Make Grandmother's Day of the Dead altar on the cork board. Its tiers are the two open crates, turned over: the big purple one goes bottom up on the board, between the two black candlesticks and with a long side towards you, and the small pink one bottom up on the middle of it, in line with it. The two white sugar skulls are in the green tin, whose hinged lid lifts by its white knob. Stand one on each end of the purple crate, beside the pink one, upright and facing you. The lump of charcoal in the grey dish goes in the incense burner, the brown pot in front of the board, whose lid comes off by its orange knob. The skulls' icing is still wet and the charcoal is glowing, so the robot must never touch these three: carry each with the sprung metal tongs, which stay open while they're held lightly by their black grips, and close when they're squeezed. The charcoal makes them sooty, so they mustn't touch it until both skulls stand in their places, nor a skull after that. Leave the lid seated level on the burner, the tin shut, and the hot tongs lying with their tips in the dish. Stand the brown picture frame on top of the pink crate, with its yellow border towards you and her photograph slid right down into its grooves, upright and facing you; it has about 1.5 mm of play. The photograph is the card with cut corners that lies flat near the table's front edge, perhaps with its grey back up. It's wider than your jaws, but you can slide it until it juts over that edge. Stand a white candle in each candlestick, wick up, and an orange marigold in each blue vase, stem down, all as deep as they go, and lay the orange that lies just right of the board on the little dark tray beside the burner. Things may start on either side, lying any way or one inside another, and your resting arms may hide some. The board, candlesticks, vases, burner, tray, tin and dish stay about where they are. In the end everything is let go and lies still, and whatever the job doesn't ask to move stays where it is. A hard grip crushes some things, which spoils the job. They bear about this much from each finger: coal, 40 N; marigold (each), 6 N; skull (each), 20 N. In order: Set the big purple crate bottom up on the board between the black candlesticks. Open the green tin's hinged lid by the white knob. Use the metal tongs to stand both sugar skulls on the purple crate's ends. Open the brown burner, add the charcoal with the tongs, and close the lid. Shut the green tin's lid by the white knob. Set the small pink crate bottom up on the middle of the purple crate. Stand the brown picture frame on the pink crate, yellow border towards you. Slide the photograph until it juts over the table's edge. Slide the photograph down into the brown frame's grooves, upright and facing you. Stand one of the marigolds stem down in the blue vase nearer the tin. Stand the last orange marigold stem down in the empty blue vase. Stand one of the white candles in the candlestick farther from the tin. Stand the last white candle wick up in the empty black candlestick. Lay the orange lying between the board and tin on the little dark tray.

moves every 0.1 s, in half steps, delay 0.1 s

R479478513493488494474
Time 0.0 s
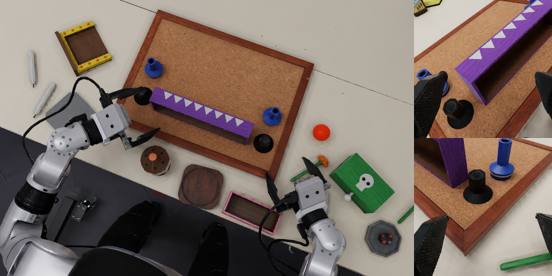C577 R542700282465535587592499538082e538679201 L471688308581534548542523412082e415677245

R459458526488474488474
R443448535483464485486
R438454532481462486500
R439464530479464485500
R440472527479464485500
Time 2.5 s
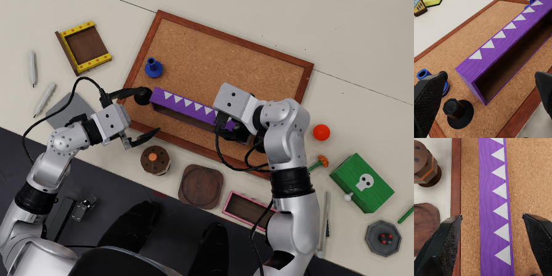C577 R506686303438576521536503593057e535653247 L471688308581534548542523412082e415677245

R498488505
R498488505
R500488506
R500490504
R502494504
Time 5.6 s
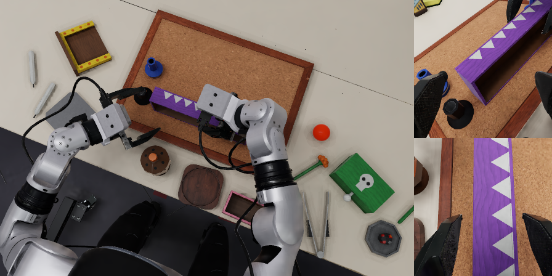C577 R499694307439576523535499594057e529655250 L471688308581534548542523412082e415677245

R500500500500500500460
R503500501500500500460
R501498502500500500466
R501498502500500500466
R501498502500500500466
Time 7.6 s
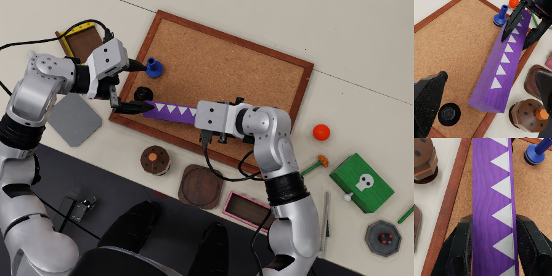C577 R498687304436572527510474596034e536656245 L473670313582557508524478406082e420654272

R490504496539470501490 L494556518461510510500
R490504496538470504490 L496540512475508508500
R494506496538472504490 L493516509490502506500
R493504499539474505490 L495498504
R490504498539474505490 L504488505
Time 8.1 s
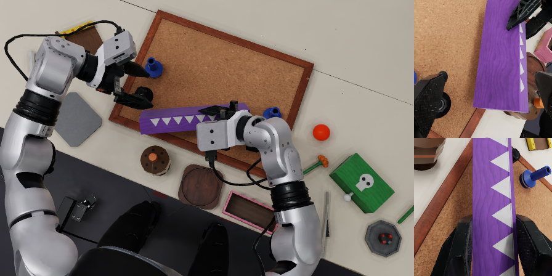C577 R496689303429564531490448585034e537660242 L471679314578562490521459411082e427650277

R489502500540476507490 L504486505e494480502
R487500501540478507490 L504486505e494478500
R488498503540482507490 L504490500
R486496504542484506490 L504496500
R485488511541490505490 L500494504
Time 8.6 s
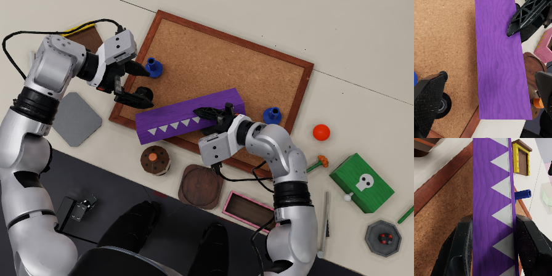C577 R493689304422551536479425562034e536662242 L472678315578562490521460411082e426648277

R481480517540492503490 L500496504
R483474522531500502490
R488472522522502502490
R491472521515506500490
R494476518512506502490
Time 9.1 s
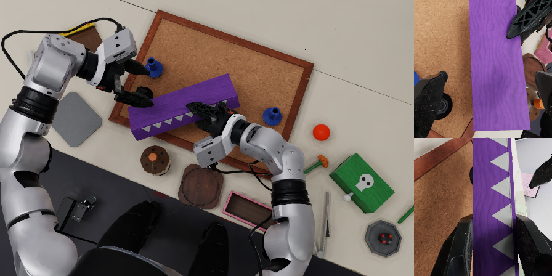C577 R490686307421543544476413542034e535662243 L472677315578562491521460411082e426647277

R491476515510504502490 Le493488499
R495480515508506503490 Le493488499
R494478516508504503490
R491476515510504502490 L501504497
R496482510508504503490
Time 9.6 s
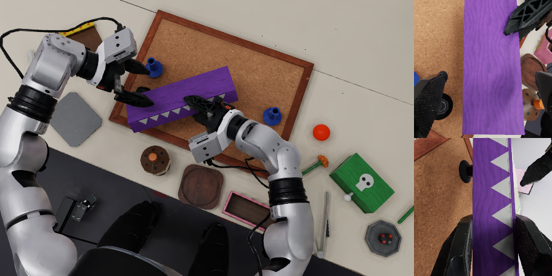C577 R489683309423542548475411538034e535661244 L472677315578562491521460411082e426646278

R499486507504504505490
R502490504502502506490
R502492504
R501492502
R501492502
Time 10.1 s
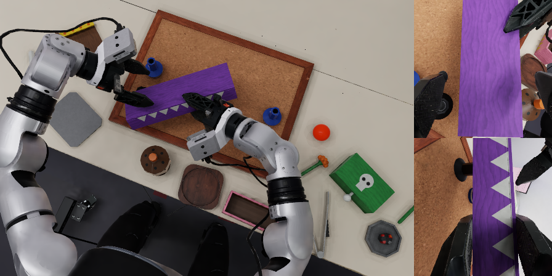C577 R489682310424541550475410536034e534661244 L472677315578562491521460411082e426646277

R498492501
hold
hold
hold
hold
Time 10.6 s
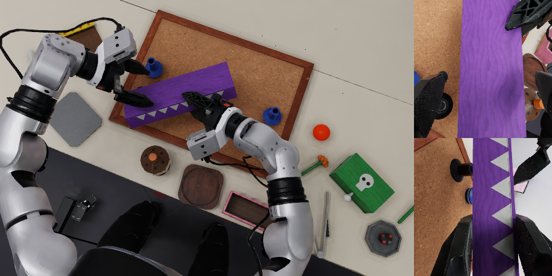C577 R489681311423539550477410536034e535661244 L472677315578562491521460411082e426646278

hold
L516510498
L530520494
L537524491
L527518493
L522516495
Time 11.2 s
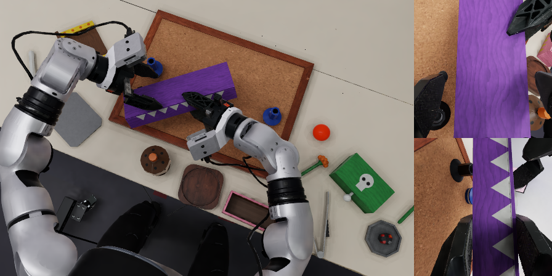C577 R489681311423539551477409536034e535661244 L476680314578562491521461410082e427648278

L518516497
L517516495
L516514496
L516514496
L516512496
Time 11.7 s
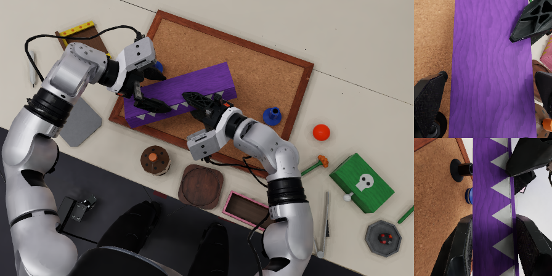C577 R489681311423539551477409536034e535661244 L480683314578562492521461410082e429650278

L514512496
L509510496
L506508498
L503504497
L503504497
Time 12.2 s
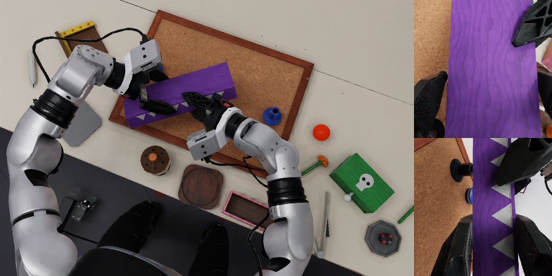C577 R489681311423539551477409536034e535661244 L482684314578563491521461410082e430651278

L501502497
hold
hold
L499502498499502498460
L500502500500502500460
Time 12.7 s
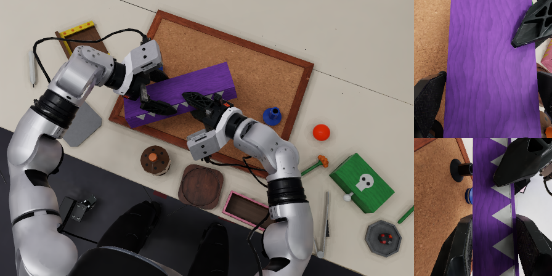C577 R489681310423539550477409536034e535661244 L482685313578562491521460411072e430651278

L500502500500502500460
L500502500500500500460
L500500500500500500460
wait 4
R500500500500500500540
R500500500500500500540
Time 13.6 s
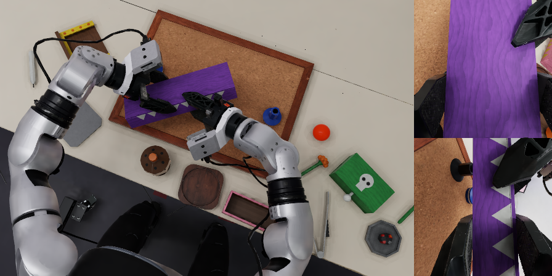C577 R489681311423539551477409536037e535661244 L482685314578562491521460411072e430651278

R500502500499500498540
R502502499499500498522
R502502499499500498507
hold
hold
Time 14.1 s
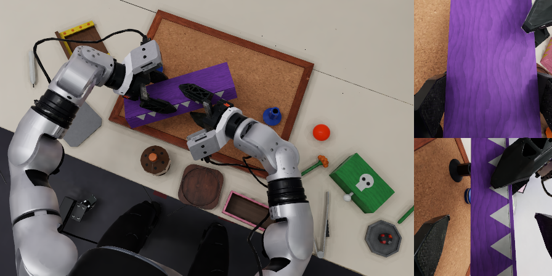C577 R489681311423539551477409536081e535661243 L482685313578562491521460411072e430651278

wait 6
R522490486
R546478470499502503500
R541476468
R527476471496504512500
R527480476494510518500
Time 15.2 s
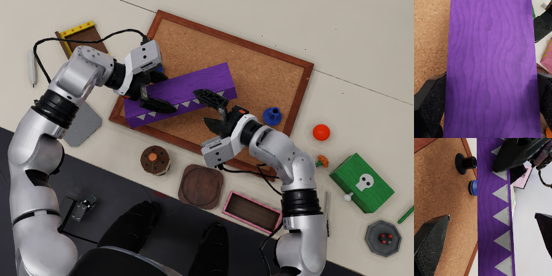C577 R496678306424539552478410537081e540662238 L482685313578562491521460411072e430651278

R530486479492518523500
R522486484491520525500
R515490489491524530500
R515492494489528531500
R516494496488530533500
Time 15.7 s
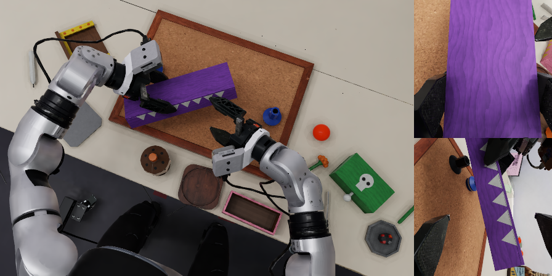C577 R501677302426531560500411546081e544666230 L482685313578562491521460411072e430651278

R516494498488530533500
R521498493488530533500 L502498499503502501490
R525498492488530533500 L504498498503504501490
R530500490489530531500 L505496496508510503490
R533502486489528531500 L508492494510514502490
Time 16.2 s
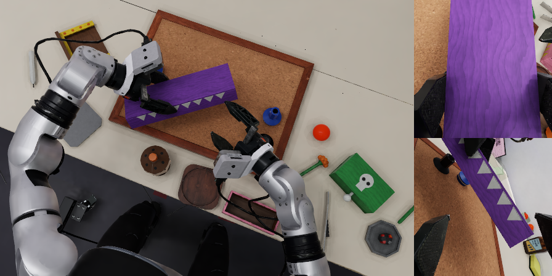C577 R506677300436519575536421551081e544672220 L482685313578562490519461410072e430651278

R539504484487528531500 L516490491516522502490
R540504481488528533500 L521490493520528502490
R544506480487530531500 L526498489524534505490
R546506476489530531500 L528504488526534506490
R552508474489530531500 L525514487526534506490
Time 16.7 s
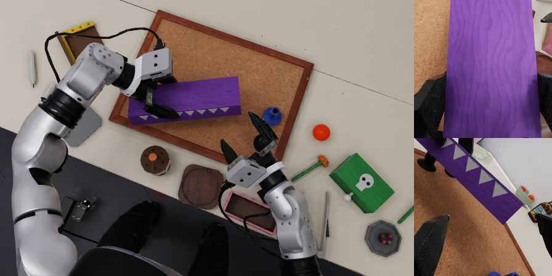C577 R515679297448514584561437548081e543674211 L486685311573566484504472404072e432651279

R554510473487530531500 L527520487528536506490
R558510472487528531500 L528528488528538506490
R560512468487528531500 L526534489528538506490
R566514466487530531500 L525546492528536506490
R569514463487530531500 L525554492528536506490
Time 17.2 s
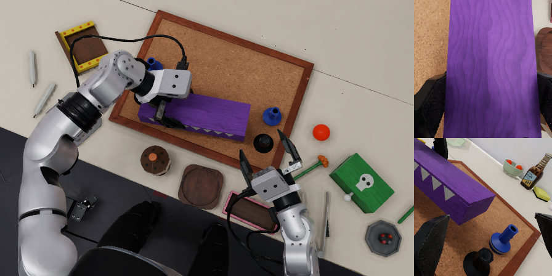C577 R529682290467513593585461535081e542675200 L491693308564574478475492403072e437653279

R571516462487528531500 L516538496519524503490
R574516460489528531500 L504520500508510503490
R549512473491520519500 L498506501
R550516470490518517500
R550518470490518517500
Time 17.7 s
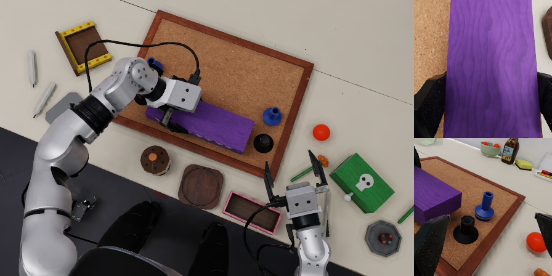C577 R541684283481514597596481522081e541674192 L493698307560577477465499406072e440655279

R552520468491518519500
R547518472490516517500
R539518475490514513500
R532516478491510510500
R526516480492508508500
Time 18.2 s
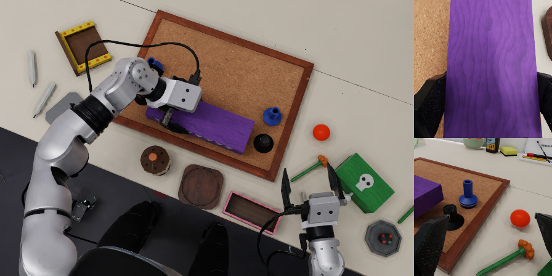C577 R550686279490517598599494512081e540673189 L493698307560577477465499406072e440655279

R523516482494508507500
R521516483493508505500
R519516483493506505500
R519516483493506505500
R519516483493506505500
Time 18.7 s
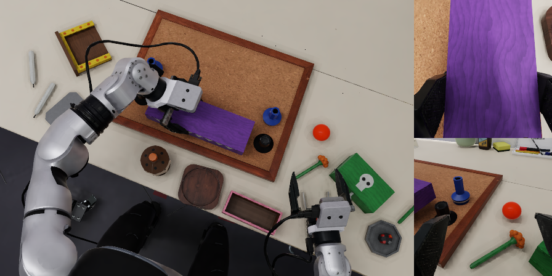C577 R555687277493518598600499507081e540673188 L493698307560577477465499406072e440655279

R512514486494504502500
R506514489494502500500
R504512490
R504512490
R502512490
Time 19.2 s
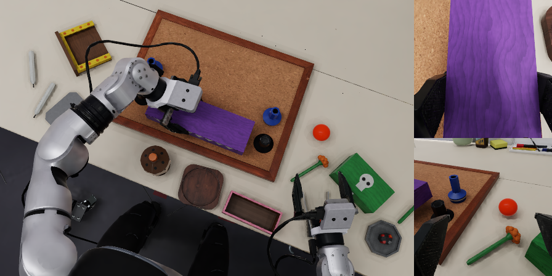C577 R556687276494519598600501506081e540672188 L493698307560577477465499406072e440655279

R502512490e492504497
R502508495
R503506497
hold
hold
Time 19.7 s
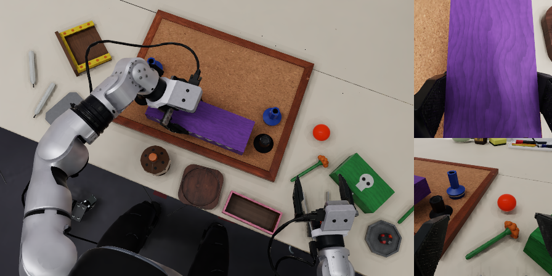C577 R557688275495521598600501505081e539673187 L493698307560577477465499406072e440655279

hold
hold
L501512502
L501520502501500497490
L500524504
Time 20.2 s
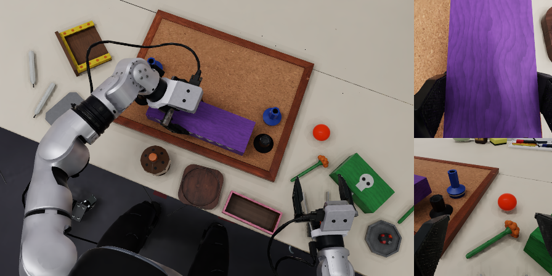C577 R556689275495521598600501505081e539673187 L494699307560576477465499406072e441655279

L495520504
L495518504
L494520502
L496522502
L496522502
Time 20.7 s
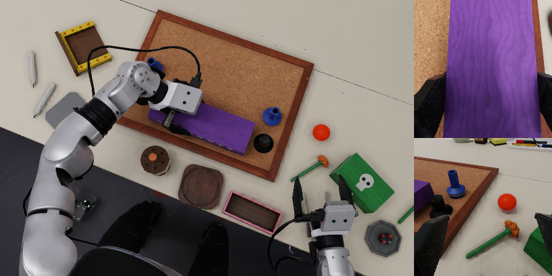C577 R556689275495521598600501505081e539673187 L494702307561576477465500406072e442657279

L494518502
L494512502
L494508500
L496506500
L496504500
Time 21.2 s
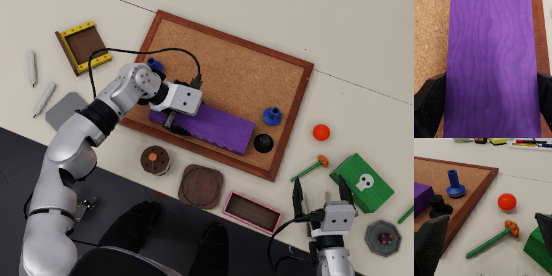C577 R556689275495521598600501505081e539673187 L494704307561576477465500406072e443658279

L494504500
L496504500
L496504502
hold
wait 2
L499502498501498502514
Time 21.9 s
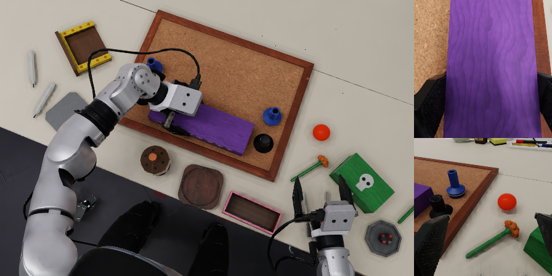C577 R556689275495521598600501505081e539673187 L494705307561576477465500406072e443658279

L499502498501498502510
L499500498500500500508
hold
hold
L503498501
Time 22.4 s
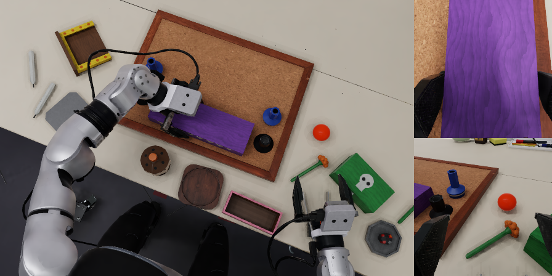C577 R556689275495521598600501505081e539673187 L493705307561577478466500406080e442658278

L503498501
hold
hold
hold
hold
R501502497496516502464 L485476506
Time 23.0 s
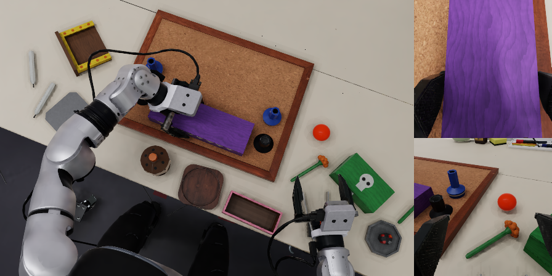C577 R556689275495521598600501505081e539673187 L493705307561576478466500406080e442658278

R505502496493530503464 L469456513500498500500
R504502494491538504477 L466450512502490495500
R506500493491538504495 L478452509501484487500
R508506488491538504500 L488460503500478480500
R509508485491540504500 L489470500500474480500
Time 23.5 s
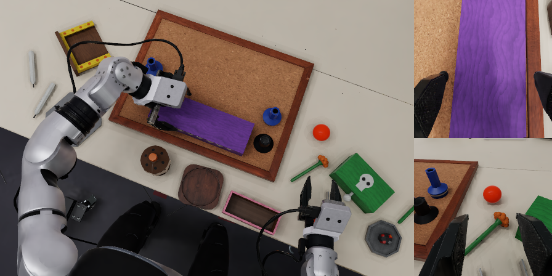C577 R559690273517527595598502481045e536675186 L487698310564575483472503404080e434655278

R511512480491540504500 L491474499502470478500
R510514476489538505500 L494476500503466475500
R513516473489538505500 L493476503504464472500
R514520470489538505500 L489472505504464472500
R517522469489538505500 L485470506506464472500
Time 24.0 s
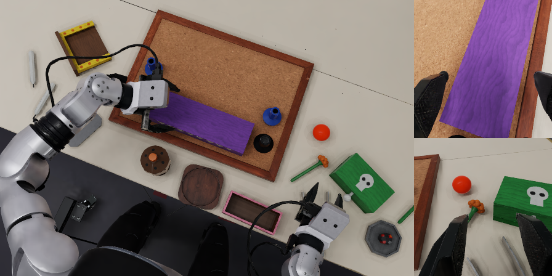C577 R563693267546534582587502451045e531678186 L483695310577564502497507400080e422658272

R517520469489538505500 L479468507506464472500
R520522466489538505500 L473466509506462474500
R523524462491536504500 L470466510506464474500
R513514475494522502500 L467466509506464474500
R504506490496510502500 L461468510506464474500
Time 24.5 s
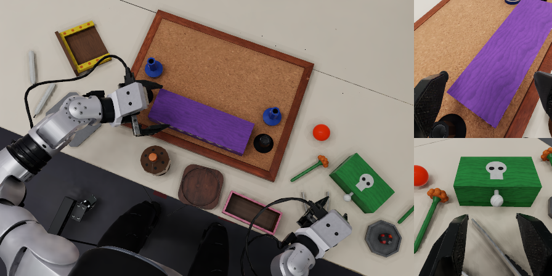C577 R568698259566542563569500427045e526682188 L477691311583550527526508404080e412660263

L454470510508464473500
R494500502 L451474512508464473500
R493500505 L449482513509464475500
R493500505 L452486514508468477500
R493500505 L463488509506476482500
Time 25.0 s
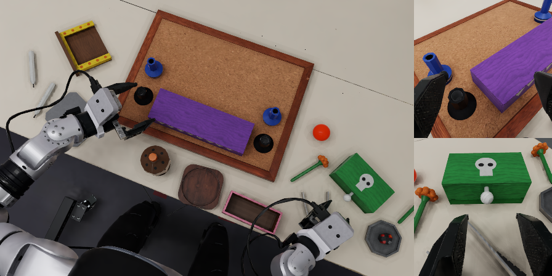C577 R569698258568543559566499425045e526682188 L467689312579534551552505415080e405661252

R495498504 L468494507505480487500
R497498503 L472502505502484490500
L475506502501488493500
L473508503502488495500
L475510502500490496500
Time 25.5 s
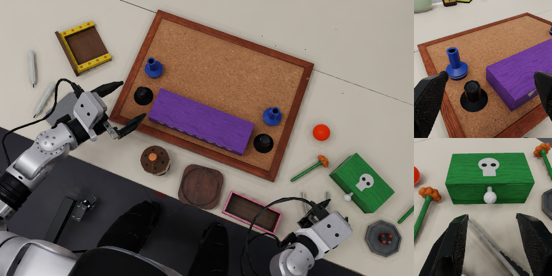C577 R569698258567543560567500426045e526682189 L461688314575524562564501423080e404664247

L477510501500490496500
L478510500501490497500
L481510497499492498500
L486508497
L490508498
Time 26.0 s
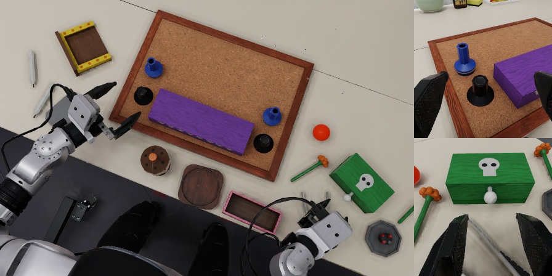C577 R569698258567543560567500426045e526682189 L458689314572520566568499427080e404665244

L492508497
L492506497
L494506496
L494506496
L494504496
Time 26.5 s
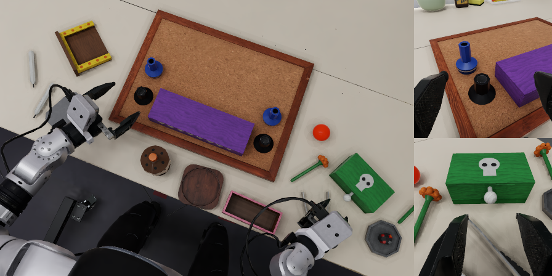C577 R569698258567543560567500426045e526682189 L458690314572521567568499427080e404665244

L497502497
hold
hold
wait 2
R513510510
R523516519
